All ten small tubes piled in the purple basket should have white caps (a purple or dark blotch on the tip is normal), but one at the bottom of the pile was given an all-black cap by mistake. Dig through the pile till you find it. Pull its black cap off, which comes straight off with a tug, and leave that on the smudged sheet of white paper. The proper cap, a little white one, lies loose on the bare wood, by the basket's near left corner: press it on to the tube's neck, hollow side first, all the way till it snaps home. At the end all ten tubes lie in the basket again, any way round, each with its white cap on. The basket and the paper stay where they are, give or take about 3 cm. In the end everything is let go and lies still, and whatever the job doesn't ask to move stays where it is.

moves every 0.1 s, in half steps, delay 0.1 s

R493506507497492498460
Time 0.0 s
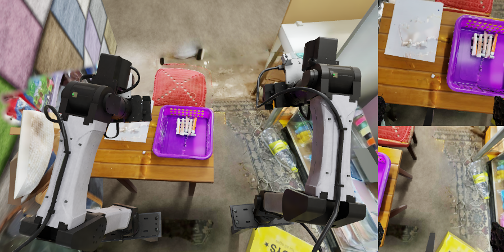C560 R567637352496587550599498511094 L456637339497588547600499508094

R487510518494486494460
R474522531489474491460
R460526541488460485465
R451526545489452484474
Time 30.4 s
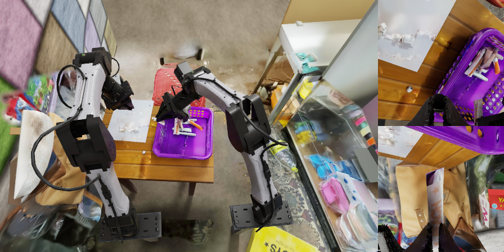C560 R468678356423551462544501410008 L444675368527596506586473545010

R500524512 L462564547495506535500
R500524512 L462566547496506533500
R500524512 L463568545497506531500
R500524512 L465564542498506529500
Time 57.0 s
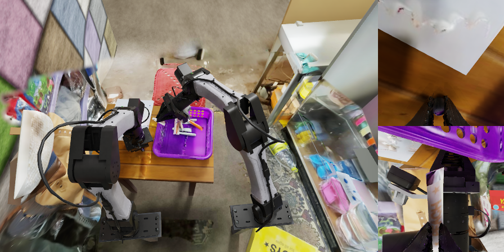C560 R467681358422551462543500410008 L450714343500600498590501544011

L500498500500500500506
L497476501
L493454503
L491412499
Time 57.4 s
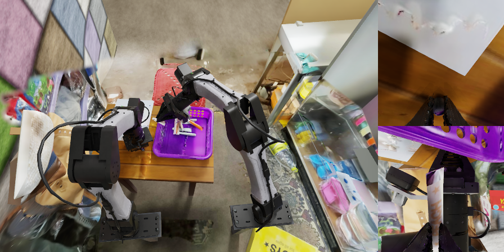C560 R467681358422551462543500410008 L450713344500600499590500544011

L490378487
L501358484499500494500
L510356480497500489500
L531370484495502481500
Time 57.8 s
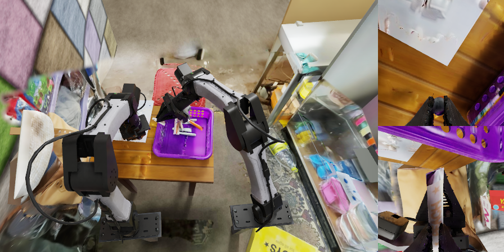C560 R467681358422551462543500410008 L449695350500600506590497544011

L551380489493502472500
L566384491494504468500
L574386491493502465500
L571434487488502474500
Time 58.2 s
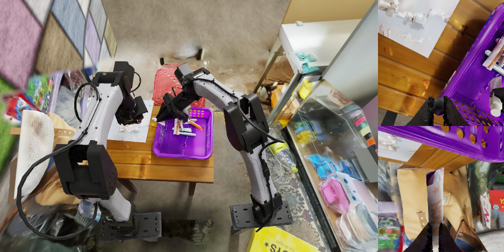C560 R467681358422551462543500410008 L453673355508599514589487543011

L560484483481502481500
L547522482475500487500
L536528487477500491500
L528516493485498491500
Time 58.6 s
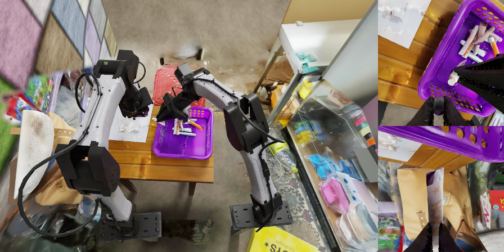C560 R467681358422551462543500410008 L460666356514598512589482542011

L524512496488500493500
L524516496490500494500
L523524498489500495500
L521524496489500495500
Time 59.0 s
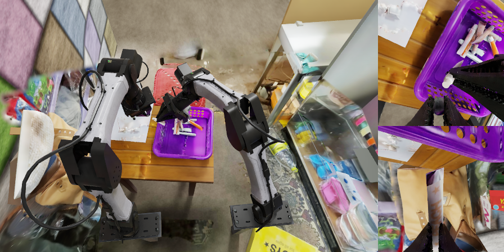C560 R467681358422551462543500410008 L462667357515598511589482542011

L517524499489500498500
L515520498490500496500
L514516497491500495500
L511514497493500496500
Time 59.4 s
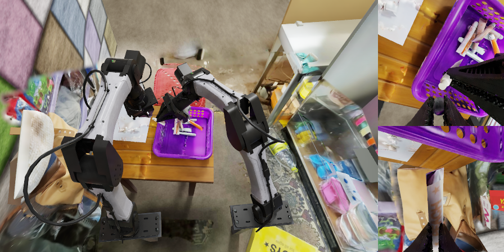C560 R467681358422551462543500410008 L463669357515599509589483542011

L511512497493500496500
L511512497493500496500
L511512497493500496500
L511512497493500496500
L511512497493500496500
L511510497493500496500
L509506496
L508502495
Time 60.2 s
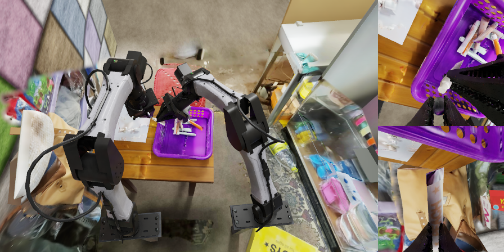C560 R467681358422551462543500410008 L464670357515599507589484543011

L506498494
L505498496
L505498496
L505498496
L506498494
L506500494
L503500495
L503500495
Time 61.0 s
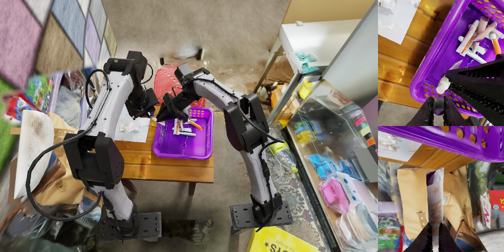C560 R467681358422551462543500410008 L464670357515599507589483543011

L503500495
L503500495
L503500495
L503500495
L503500495
L500500496
L500500496
hold
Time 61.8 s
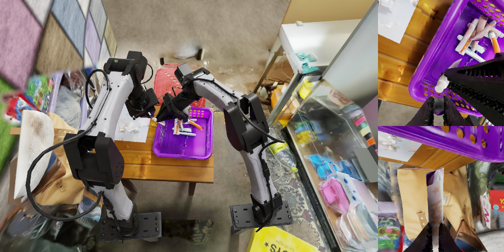C560 R467681358422551462543500410008 L464670357516599506589483543011

hold
R498494499499498502500
R496490495497498505500 L500500496
R494484494495498509500 L500500496
R494480491494498510500 L502500497
R492478490493498512500
R492476490492496514500
R492476490493496512500
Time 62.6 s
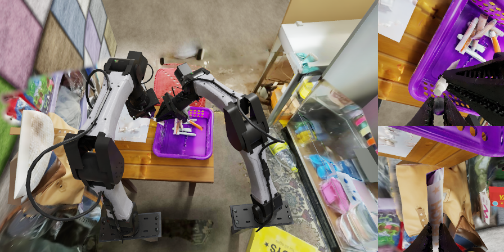C560 R467679357421548461544499410008 L465670357516599506589483543011

R494478491493498512500
R494482494495498509500
R496486495496498507500
R496488495497498505500
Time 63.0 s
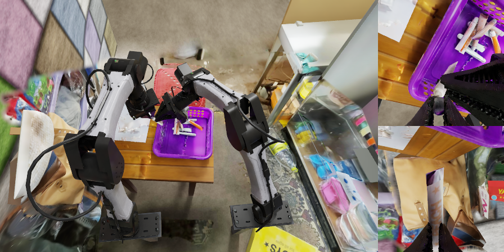C560 R466678356420544460545499411008 L465670357516599506589483543011

R496488495497498505500
R498488496497498505500
R498488496497498505500
R498488496497498505500
R496488495497498505500
R496488495497498505500
R497488498497498505500
R497490498497498505500
R497490498497498505500
R497490498499498506500
R497490498499498506500
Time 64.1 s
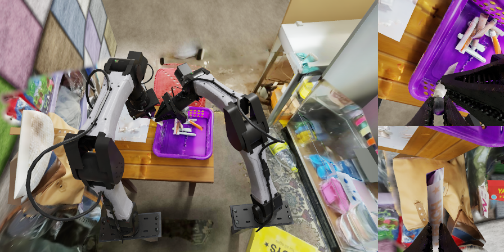C560 R466678356420544459545498411008 L465670356516599506589483543011

R497490498499498506500
R497490498499498506500
R497490498499498506500
R497490498499498506500
R496490500
R496490500
R494492499
R496494500
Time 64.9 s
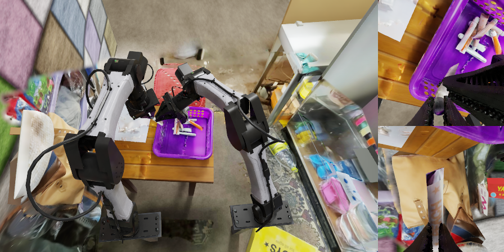C560 R467677356420543459545498411008 L465670356516599505589483543011

R494496501
R494496501
R494496501
R494494501 L498500499
R494494501
R496494500 L497500498
R494494501 L495502497499500502500
R494492501 L493502496
R496492500500500504500 L493502496
R496492500 L493502496501500498500
R496490500 L493502496504500493500
R494490499 L495502497507500485500
R494488499499500506500 L498502499508500479500
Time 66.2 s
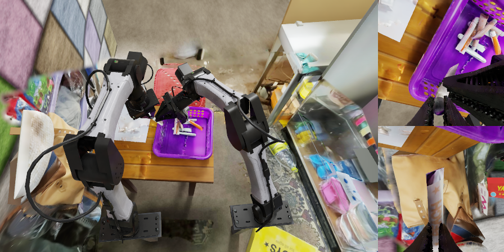C560 R467677356420542458545498411008 L465670356517598507588482543011

R494488499499500506500 L502500501511502474500
R496488500499500506500 L503500502513502471500
R494490499 L505500503512504477500
R494490499 L505500503509504485500
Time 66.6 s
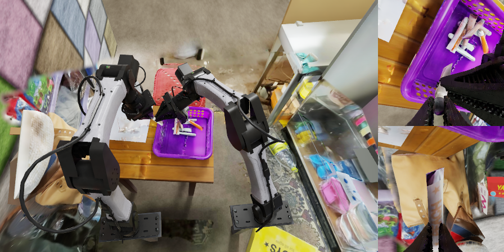C560 R467677356419542458545498411008 L464670356528595512585470544011

R494492499 L502502504507506493500
R496492500 L501502503505504496500
R496492500 L501502503504504498500
R496492500 L500502500
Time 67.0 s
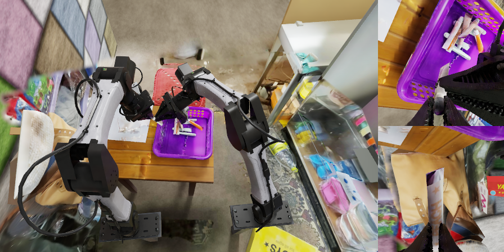C560 R466677356419541458545498411008 L464670356531594513584466544011

R494492499
R494492499
R496492500
R496492502
R494492501
R494494501
R494494501
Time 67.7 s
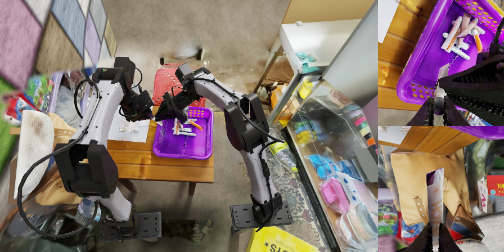C560 R466676356419541458545498411008 L465670356532594514584465542011

R496494502
R496494502
R496494502
R491474495500498512500 L503510499498500496500
R487452487497496520500 L506520499497502493500
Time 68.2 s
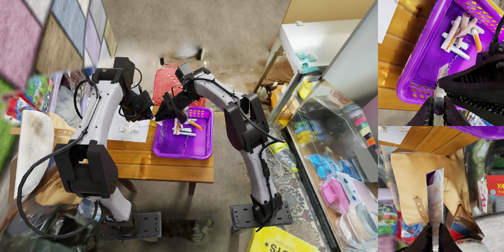C560 R466676356419541458545498411008 L465670356533594514584465542011

R483426482496492530500 L508528495493502493500
R478400475495490539500 L509534494490504494500
R476392474494490544500 L509536494488504497500
R475386473495488546500 L509538494487502499500
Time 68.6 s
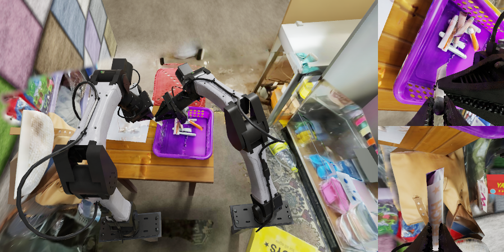C560 R466676356419540457545497411008 L465671356536592515582461541011

R477388472496488545500 L507538493487502502500
R477388472496488545500 L507538493487502502500
R477388472497488543500 L507538493487502502500
R477390472495488542500 L507538493487502502500
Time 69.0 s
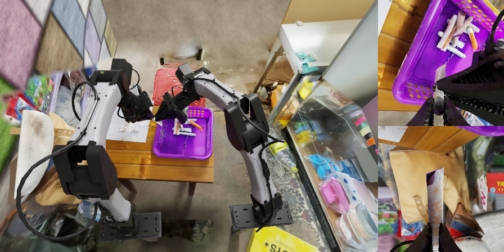C560 R466676355419539457545497411008 L465670356537592515582460541011

R482418480497492531500 L505530496490502501500
R486440489500494523500 L504524498492502502500
R486450492500496519500 L504520498492500502500
R490466494502498513500 L503516499494500501500
R493478496502498508500 L500512500
R496488500502500504500 L500510500496500502500
R497494501502500501500 L499508502
R499502502503500499500 L499506502499500502500
R501504503 L501504503
R502510504503502495500 L498502503
R504516505504502493500 L499502502
R504522505504502490500 L498500503
R506526506505502489500 L497498505502500501500
R506526506505502489500 L497498505
R504524505505502489500 L499498506
R504524505505502489500 L498498503
R504524505505502489500 L498498503
R506526506505502489500 L498498503
R506524506505502489500 L498498503
R504524505504502490500 L498498503
R504524505504502490500 L498498503
R504524505504502490500 L498498503
R504524505504502490500 L498498503
R504524505504502490500 L498498503
R504524505504502490500 L498498503
R504524505504502490500 L498498503
R504524505504502490500 L498498503
R505522503504502490500 L498498503
R505522503501502491500 L498498503
R506520501501502491500 L498498503
R506520501501502491500
R506520501501502491500
R506520501501502491500
R506520501501502491500 L501498503
R506520501501502491500 L501498503
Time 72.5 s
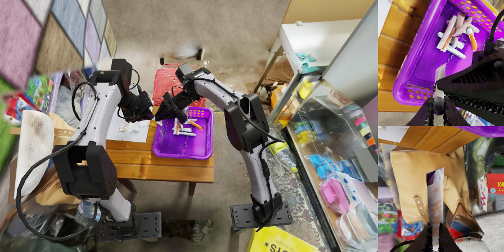C560 R466676356419540458545498411008 L465671356537592515582460540011

R506518501501502491500 L501496503
R504516500501502491500 L501494503
R504516500501500491500 L501494503
R504516500501500491500 L501494503
R506516501501502491500 L501494503502498501519
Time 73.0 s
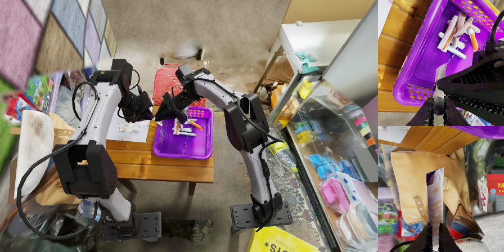C560 R466676356419540458545498411008 L465671356537592515583461540011

R506514501501502491500 L501494503502498501519
R503508499 L501494503502498501512
R496486495494498506500
R494478494494498510500
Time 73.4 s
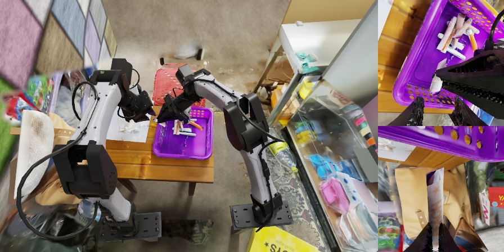C560 R468682357422549461544497410008 L465671357536592515583461540029

R493474493493498512500
R491470492492498514500 L495486497
R491470492492498514500 L491474495
R491480485494496506500 L474452496502498501500
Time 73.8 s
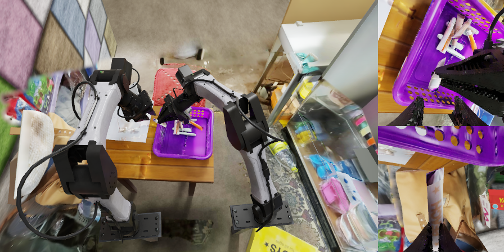C560 R468683357423550461543497410008 L465670357536592516583460540029

R489488479497494501500 L460440492502500501500
R490504470501494487500 L438446497503500502500
R488514458504490479500 L428460503503502502500
R488508458502492482500 L444486499
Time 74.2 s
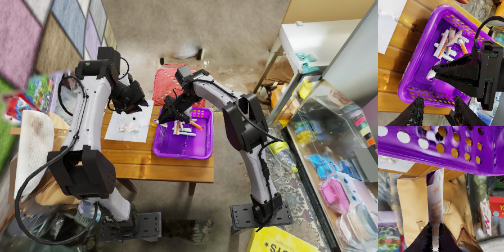C560 R469686357426557463544498410008 L458658360535591524582458538029

R495512455502492478500 L455498501498506499500
R504516455503492472500 L460500501498508499500
R509516454509492466500 L464496501501508498500
R512514451511490462500 L465494504501506498500
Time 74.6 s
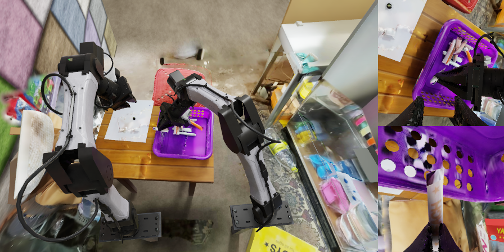C560 R468693354438570465546497411008 L449655361533591527583459537029

R518510452512492461500 L479502499499506497500
R523504455514492462500 L489508498498506496500
R530498460517492461500 L497512498496504495500
R532492463519492462500 L499512497493504496500
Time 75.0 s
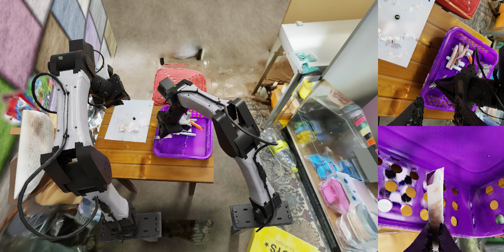C560 R470701350458586471550496413008 L445653362532590529584459535029

R533484466522492464500 L501512498493502496500
R540490466522490460500 L501512498494502494500
R545500469523490458500 L501512498496502495500
R551510470524490454500 L501512498496502495500
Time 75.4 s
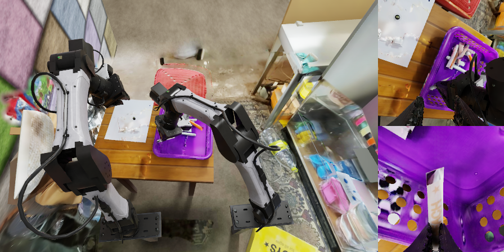C560 R473702348474595483553500415008 L445653362532590529584459535029

R551520478523492458500 L499512497495502497500
R543516484523492467500 L499514497495502497500
R532510489518494478500 L499514497495502497500
R514504497512496491500 L499514497495502497500
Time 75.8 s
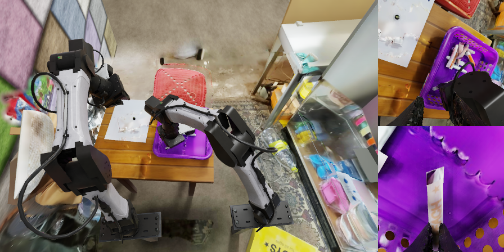C560 R481710345499600494557496418008 L445653362532590529584459535029

R497498501509498501500 L499514497493502496500
R489496498506500506500 L499512497496502495500
R487496494503500507500 L501512498496500495500
R486492492500498507500 L501510498
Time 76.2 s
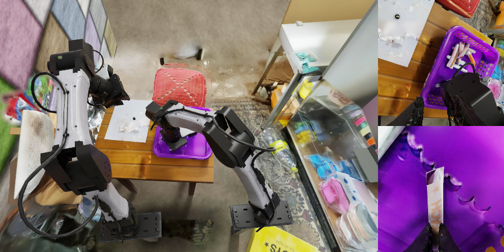C560 R484714346504600499558497418008 L445653361532590528584459534029

R487496490500498507500 L501510498495500497500
R487502490499498509500 L502510497495500497500
R489506491500498507500 L502510497495500497500
R490510489499498506500 L501510498
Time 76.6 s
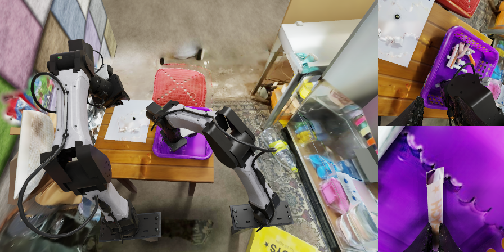C560 R484714346503600500558498418008 L445653361532590529584459534029

R490510489499498506500 L501510498
R491510488 L501510498
R491510488 L501510498
R491508488 L501510498
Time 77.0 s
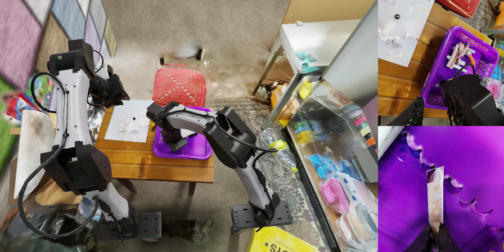C560 R484714346502600501558500418008 L445653362532590528584459534029

R493508489 L501510498
R491506488 L501508498
R491506488 L501504498
R491506488 L501504498
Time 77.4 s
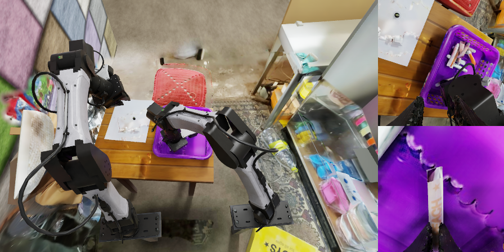C560 R485714346502600501558500418008 L445654362533590527584459535029

R492506486 L501504498
R491506488 L501504498
R491506488 L501504498
R491506488 L501504498
R491506488 L501504498
R491506488 L501504498
R491506488 L499504497
R491506488 L499504497
R492506486 L499504497
R492506486 L499504497
R492506486 L501504498
R491506488 L501504498
R491506488 L501504498
R491506488 L501504498
R492506486 L501504498
R491506488 L501504498
R492506486 L501504498
R492506486 L501504498
R497502493495498504520
R500498500495498504520
R499480497493498503513
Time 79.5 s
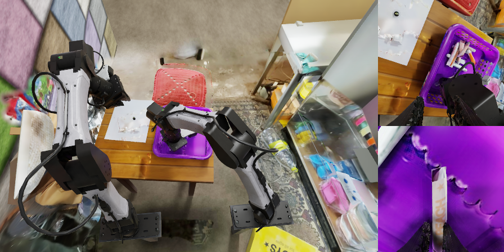C560 R484714347501600503558502418020 L445654361534590527584458535029

R502464485488498500500
R502428485488498500500
R504392486490498501500
R516366486492498502500
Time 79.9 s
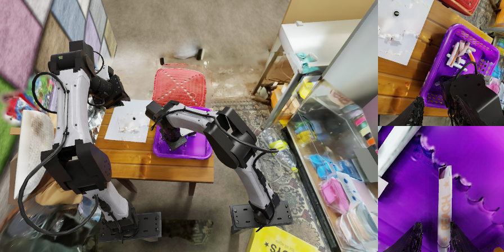C560 R483712348502600504558502418027 L445654361534590527584458535029

R536354480490498501500
R552356476492498502500
R560360476492496505500
R553382474492496505500
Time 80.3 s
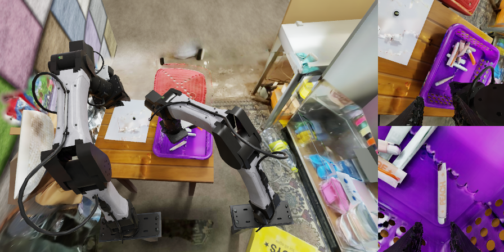C560 R486698348503600502557500418027 L445654361534590527584458535029

R545402473492494505500
R529422476494494506500
R522434476494494506500
R515438479496494507500
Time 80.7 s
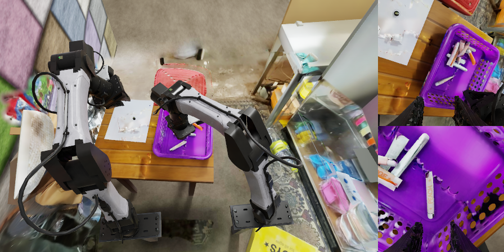C560 R492691347504600501556499417027 L445654361534590527584458535029

R512442481498494508500
R508444484496496510500
R507444485496496510500
R508444484496496510500
R505446484496496510500
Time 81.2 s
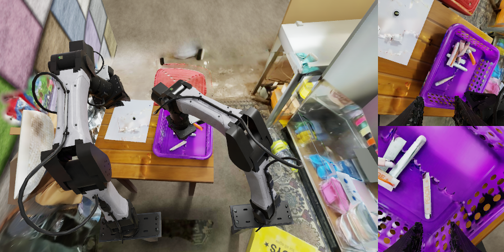C560 R493690347505600501557498418027 L445654361534590527584458535029

R505446484498496511500
R505446484498496511500
R505446484498496511500
R505446484498496511500
R505446484496496510500
R502452485496496510500
R498466487496496507500
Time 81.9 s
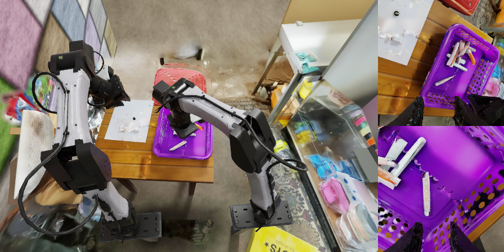C560 R494687347504600502557499418027 L445654361534590527584458535029

R497482486494498506500
R496486488494498506500
R493486489494498506500
R493486489494498506500
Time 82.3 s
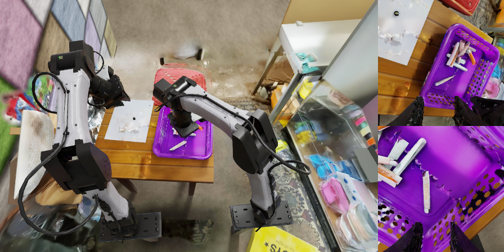C560 R495685346503600502558499418027 L445654361534590527584458535029

R495486490494498506500
R493486489494498506500
R493486489496498507500
R492486490496498507500
R492486490496498507500
R492486490496498507500
R492486490496498507500
R492486490496498507500
R494486491496498507500
R495488492497500505500
R496490495
R498494496
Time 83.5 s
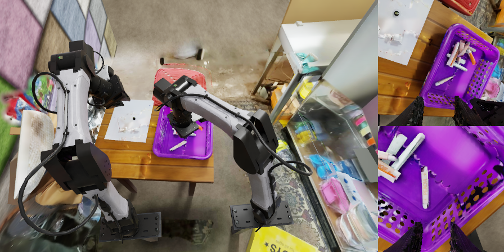C560 R494684345502600500559499419027 L445654361534590527584458535029

R498496499
R498496499
R498496499
hold
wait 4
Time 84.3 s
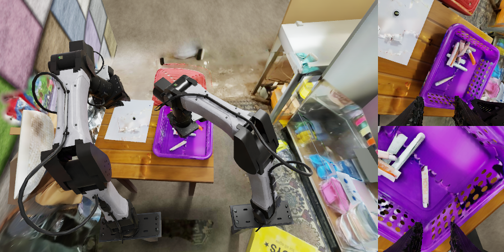C560 R494684345501600500559499419027 L445654361534590527584458535029

hold
hold
hold
hold
